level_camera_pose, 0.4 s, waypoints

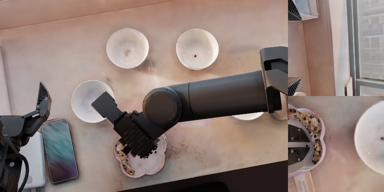R -10 975 94, 0 100 1, 72 -1 70, 11. L -286 786 219, -3 31 95, 100 1 3, 108. Camera 998, 0 98 22, 100 0 0
R497744274500600501572499570011 L429697305497531595600501503108

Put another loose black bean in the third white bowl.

R497745273500600500572500570003 L429697305497531595600502503108
